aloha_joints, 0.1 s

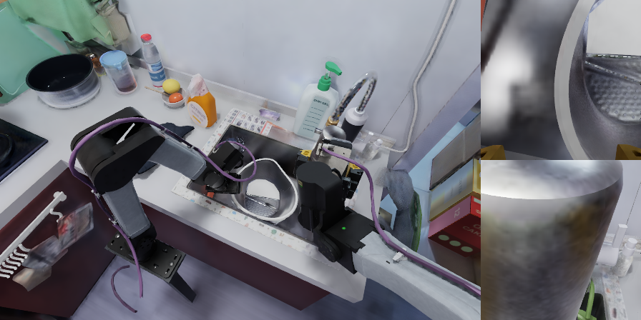R joints 58 84 51 11 54 14, 322 -55 234, 98 2 -22, 3 -100 8, 83. L joints -23 97 34 -4 -7 -40, 294 205 -30, 41 -5 -91, 28 -95 17, 50. Camera -82 -16 717, 53 25 -81, 42 -91 0
[-0.407, 1.691, 0.599, -0.070, -0.122, -0.697, 0.53, 1.004, 1.464, 0.895, 0.184, 0.951, 0.239, 0.89]

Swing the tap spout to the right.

[-0.384, 1.794, 0.616, 0.042, -0.101, -0.652, 0.53, 0.869, 1.332, 0.801, 0.292, 0.673, 0.140, 0.88]
